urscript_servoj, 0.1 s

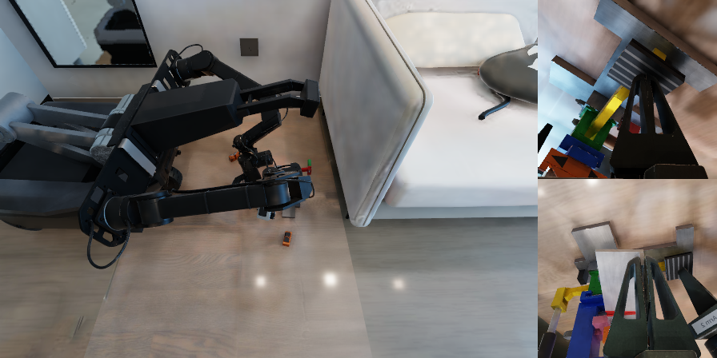R joints 45 90 -54 -16 -40 119, 276 -134 135, 2 6 -100, -97 24 -1, 3. L joints -51 131 -63 -71 38 152, 233 -23 43, 34 -21 -92, -41 84 -35, 0. Camera 287 -663 980, -2 61 -79, 100 5 1
servoj([0.7826, 1.5732, -0.9367, -0.2794, -0.6967, 2.0798]) # right
rq_move(248) # right
servoj([-0.8853, 2.2842, -1.1063, -1.2443, 0.6688, 2.6560]) # left
rq_move(255) # left

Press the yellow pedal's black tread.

servoj([0.7933, 1.5736, -0.9399, -0.2724, -0.7098, 2.0840]) # right
rq_move(255) # right
servoj([-0.9052, 2.2584, -1.0621, -1.2628, 0.6806, 2.6559]) # left
